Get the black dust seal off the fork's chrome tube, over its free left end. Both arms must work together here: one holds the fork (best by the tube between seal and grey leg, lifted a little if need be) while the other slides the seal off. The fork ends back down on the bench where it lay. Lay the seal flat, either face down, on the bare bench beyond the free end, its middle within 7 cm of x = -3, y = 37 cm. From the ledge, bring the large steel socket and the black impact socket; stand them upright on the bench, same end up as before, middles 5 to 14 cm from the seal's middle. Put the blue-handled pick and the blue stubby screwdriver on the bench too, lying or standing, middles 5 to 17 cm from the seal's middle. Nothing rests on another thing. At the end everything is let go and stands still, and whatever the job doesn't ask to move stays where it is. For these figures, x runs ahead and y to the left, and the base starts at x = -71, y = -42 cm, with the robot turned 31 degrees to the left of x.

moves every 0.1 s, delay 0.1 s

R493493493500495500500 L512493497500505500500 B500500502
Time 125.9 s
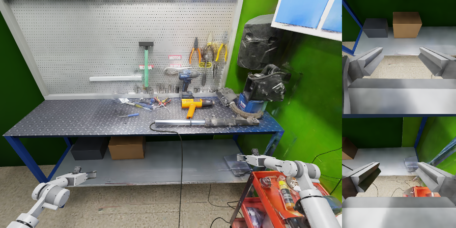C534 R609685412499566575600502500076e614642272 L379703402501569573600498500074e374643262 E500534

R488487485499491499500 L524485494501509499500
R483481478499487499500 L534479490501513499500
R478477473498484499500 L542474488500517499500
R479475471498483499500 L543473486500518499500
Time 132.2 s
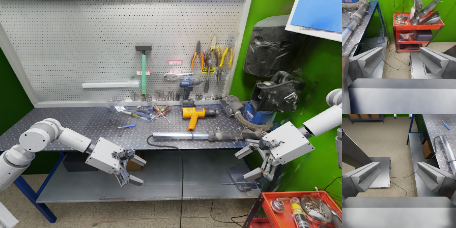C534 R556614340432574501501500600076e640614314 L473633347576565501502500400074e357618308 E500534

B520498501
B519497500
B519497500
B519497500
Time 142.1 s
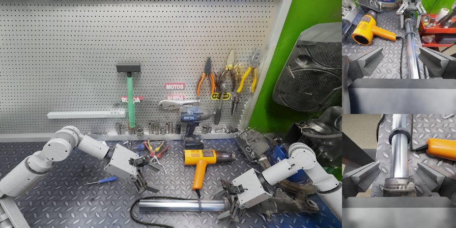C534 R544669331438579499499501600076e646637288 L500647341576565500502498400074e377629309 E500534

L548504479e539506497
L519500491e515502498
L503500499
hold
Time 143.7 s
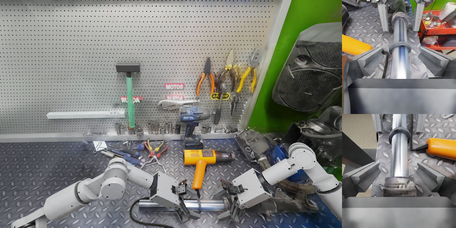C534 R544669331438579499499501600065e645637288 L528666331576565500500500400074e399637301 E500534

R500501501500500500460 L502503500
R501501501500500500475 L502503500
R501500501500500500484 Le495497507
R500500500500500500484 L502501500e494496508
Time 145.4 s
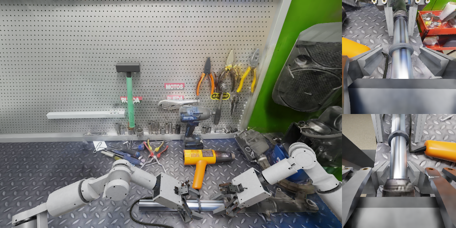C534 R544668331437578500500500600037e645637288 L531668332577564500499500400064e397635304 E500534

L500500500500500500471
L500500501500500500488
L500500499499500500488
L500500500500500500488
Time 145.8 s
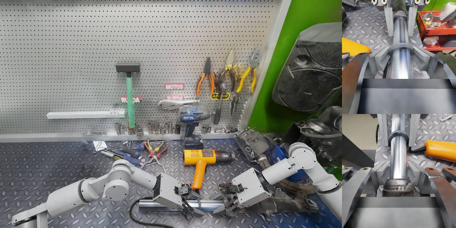C534 R544668331437578500499500600037e645637288 L531668331577564500500500400049e397635304 E500534

L494500500
L488501500
L486501501
L485501500
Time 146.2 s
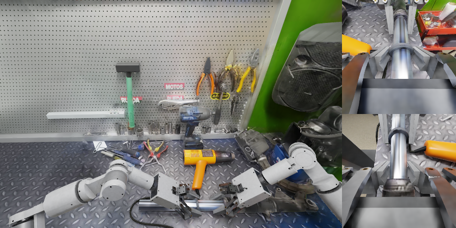C534 R544668332437578500499500600037e645637288 L528668332577564500500500400049e394635304 E500534

L489501501
L489501501
L487500500
L486501500
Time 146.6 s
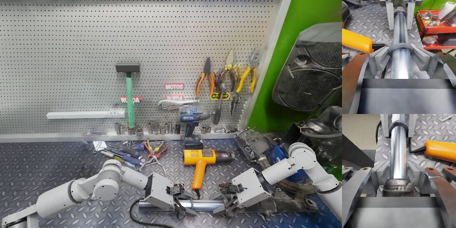C534 R544668332437578500499500600037e645637288 L523668332577564500499500400049e389635303 E500534

L485501501
L485501500
L485501501
L485501500
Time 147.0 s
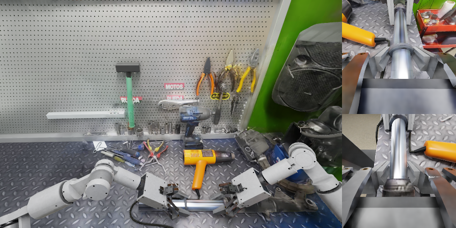C534 R543668332437578500499499600037e645637288 L517668332577564500499500400049e384635302 E500534

L490501500
L490501501
L487500500
L485501500
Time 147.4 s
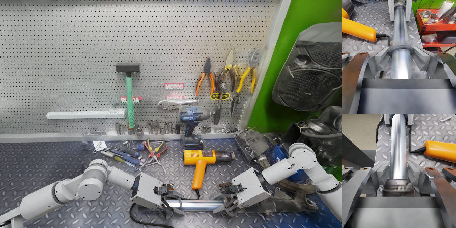C534 R543668332437578500499499600037e645637288 L512667331577564500499500400049e380635301 E500534

L485501500
L486500500
L485501501
L485501500
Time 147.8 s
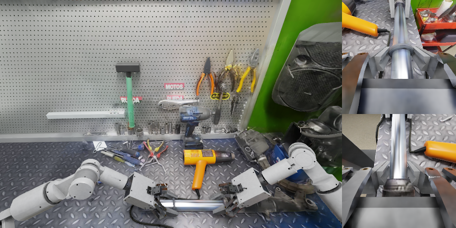C534 R543668332437578500499499600037e645637288 L506667331577564500499500400049e374635300 E500534

L490501500
L489502500
L487500500
L485501500
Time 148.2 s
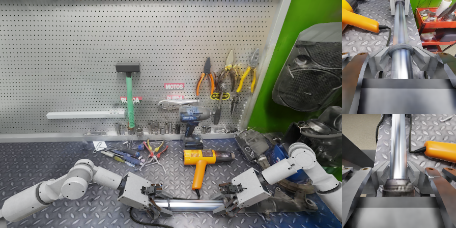C534 R543668332437578500499499600037e645637288 L501667331577564500499500400049e369634298 E500534

L486501500
L486501500
L485501501
L485501500
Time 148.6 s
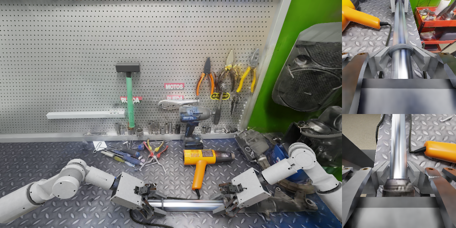C534 R543668332437578500499499600037e645637288 L495667331577564500499500400049e365634297 E500534

L490500499e495502494
L490500500e496502493
L487501500
L485501501
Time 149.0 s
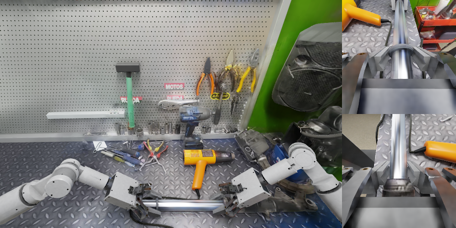C534 R543668332437578500499500600037e645637288 L490667331577564500499500400050e361634294 E500534

L485501500
L486501500
L485501500
L485500500
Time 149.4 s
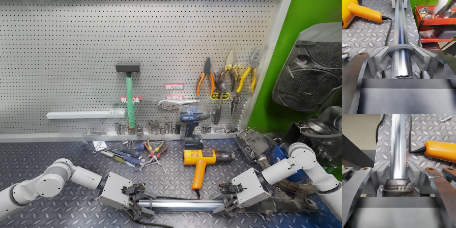C534 R543668332437578500499500600037e645637288 L484667331577564500499500400050e356632292 E500534

L490501500
L490501500
L487500500
L486500500e492500492
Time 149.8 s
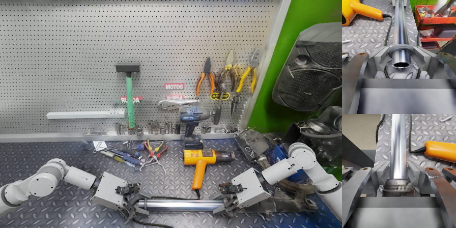C534 R543668332437578500499500600037e645637288 L479667331577564500499500400050e351631290 E500534

L486500500e493500492
L486501500
L485501500
L485500500
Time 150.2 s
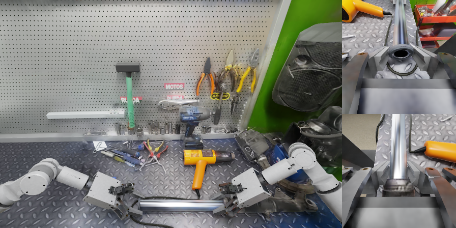C534 R543668332437578500500500600037e645637288 L473667331577564500500500400050e347630288 E500534

L490500500
L492497502500500505490
L490494505500500510490
L487489510501500514490
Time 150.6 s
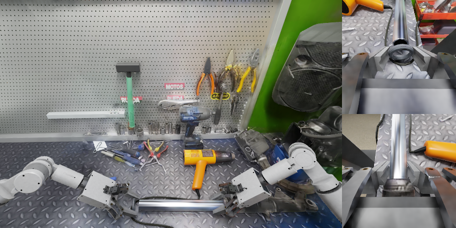C534 R543668332437578500500500600037e645637288 L467666332572570499500499400050e347627293 E500534

L484487511500501517490
L483486512501501517490e522483546
L483486512501501517490e526482543
L484486512501501517490
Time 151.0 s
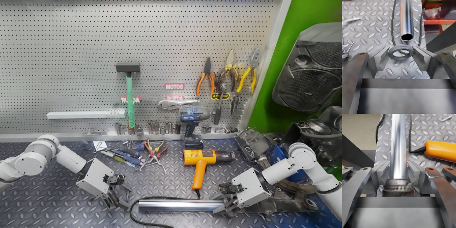C534 R543668332437578500500500600037e645637288 L459661336551586499500499400050e354619310 E500534

L484485512501500518490
L483485512501500518490
L484485512501501517490
L484485511500501517490
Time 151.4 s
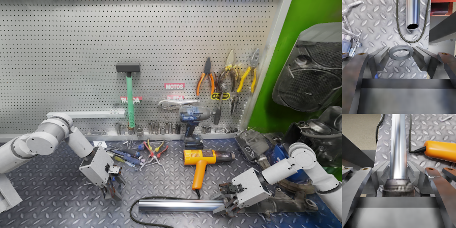C534 R543668332437578500500500600037e645637288 L452655341526597500501499400050e366608326 E500534

L483485512501501518490
L491491507501501510490
L499497502e507500502
Le503504499
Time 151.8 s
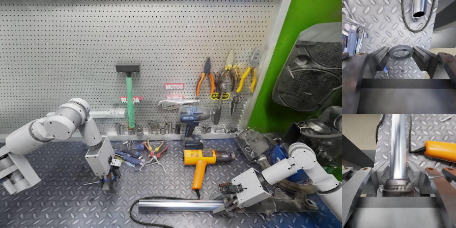C534 R543668332437578500500500600037e645637288 L447651344510599500500500400050e375601334 E500534

hold
hold
hold
L498504498500501502490e504501500
L492516493499503509490e512501502
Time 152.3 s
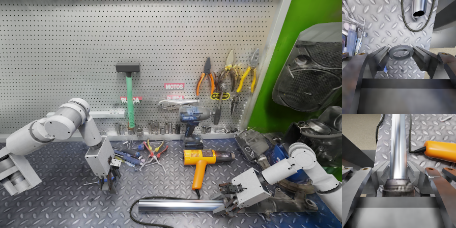C534 R543668332437578500500500600037e645637288 L447652344509600500500500400050e378602334 E500534

L483529488499505518490e524502503
L476535486500508525490e533503502
L470533488501510529490e539503501
L467525493504511530490e540503499
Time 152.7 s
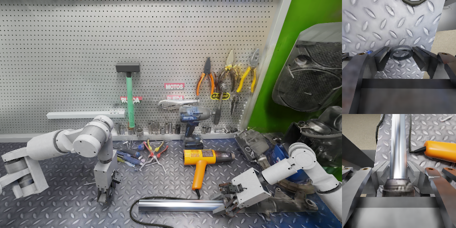C534 R543668332437578500500500600037e645637288 L436666338474597500489497401050e389603334 E500534

L469515498506511529490e539503497
L474506502507510526490e536502496
L481500504506508520490e528501496
L490498504504505511490e516501497
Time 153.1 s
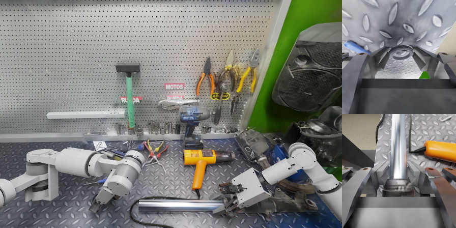C534 R543668332437578500500500600037e645637288 L425670338440579514475499403050e402603334 E500534

L497499502502502504490e506500499
hold
hold
hold
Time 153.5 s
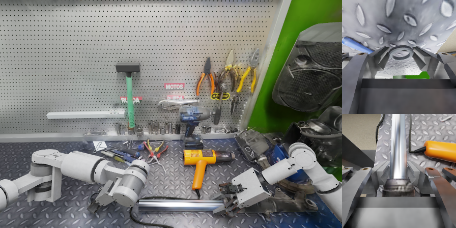C534 R543668332437578500500500600037e645637288 L424669339438577517474500404050e405603333 E500534

hold
L500501499
L500503500
L500503500
L500503500
L500504500e500493504
L500504499e500492505
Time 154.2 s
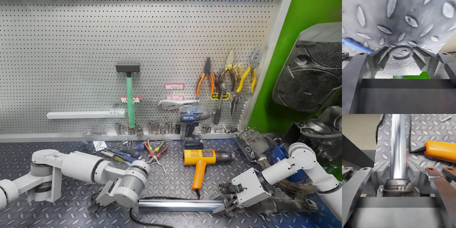C534 R543668332437578500500500600037e645637288 L424671339438577517473499404050e405603334 E500534

L500503500
L500503500
L500503500
L500504500
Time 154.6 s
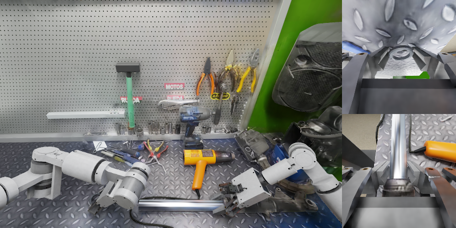C534 R543668332437578500500500600037e645637288 L424672339438577517473500404050e406602334 E500534

L500504500
L500504500
L500503500
L500500500
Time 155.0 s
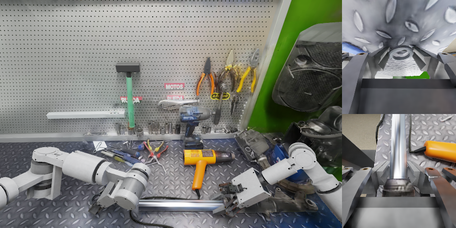C534 R543668332437578500500500600037e645637288 L424672339438577517474500404050e406602334 E500534

hold
L500500499
L501499499
hold
R500500500500500500524 L500500500500500500525
R500500500500500500524 L499500499500500500525
R500499500500500500520 L500499500500500500520
R501498500 L501498500500500500506
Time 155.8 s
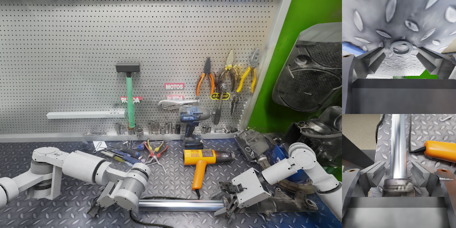C534 R544668332437578500500500600059e645637288 L424672339438577517474500404072e406602334 E500534

R502492500 L503492499
R503485500 L506486499
R505479500 L507480504500498498500
R506476501 L508476509500497496500e499477512
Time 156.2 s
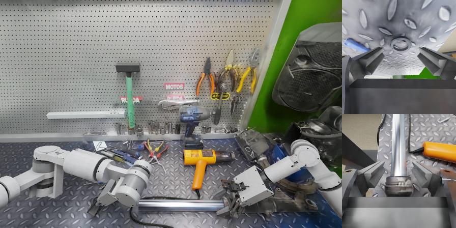C534 R546663331438578500500500600059e646636291 L426667339438577516475500403072e406598336 E500534

R506475501 L505475521500494491500e485470517
R506475500 L503475532500492487500
R506476500 L502476534500491487500
R505477501 L501478532500492488500
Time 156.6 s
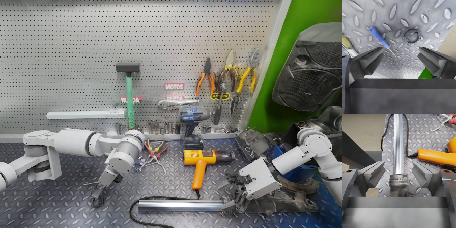C534 R548652332438578500500500600059e646633296 L428656351451586510485503401072e400589341 E500534

R503487501 L500487518501495494500
R501497500 L500497504
hold
hold
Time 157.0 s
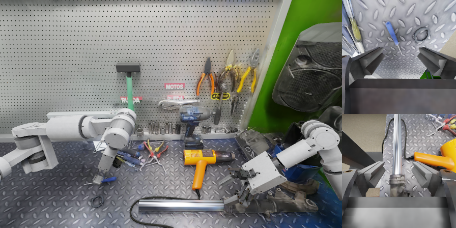C534 R549648332437578500500500600059e646631299 L428653356455589508490504401072e391587342 E500534

hold
L501509499498498495500e490506498
L503528500496492484500e465521492
L503541504496484475500e441535482
L496540512498480472500e430538472
L488529519502481476500e434531469
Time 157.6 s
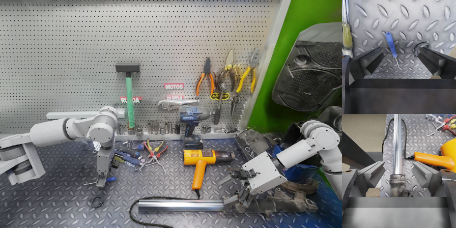C534 R549648332437578500500500600059e646631300 L429667358486599498511500401072e376595337 E500534

L486516517502486485500e455518476
L492506507501494495500e482506490
L498502501
hold
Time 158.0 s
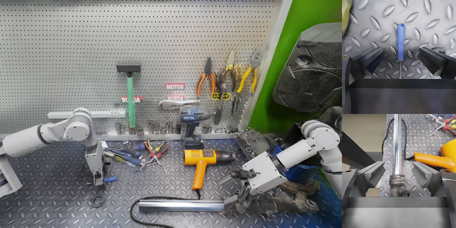C534 R549648332437578500500500600059e646631299 L425671362499600500523500403072e362601330 E500534

hold
hold
L502503500500501499460
L504506501500501499460
L503504501500500500460
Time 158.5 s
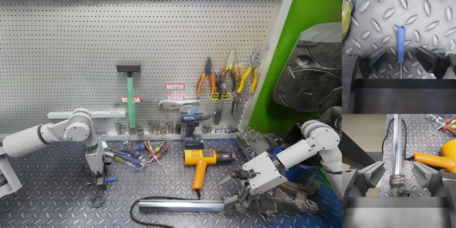C534 R549648332437578500500500600059e646631299 L427672363500600501522501402043e362601330 E500534

L501501500500500500464
L500500500500500500483
L500500500500500500492
L500500500500500500492
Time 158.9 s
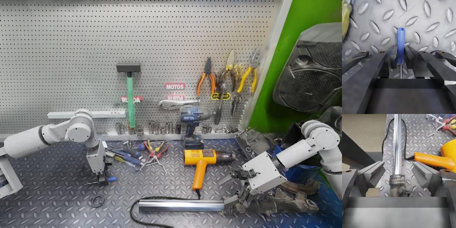C534 R549648332437578500500500600059e646631299 L427672363500600501522500402015e363602330 E500534

L500500500499500500492
hold
hold
L500494500
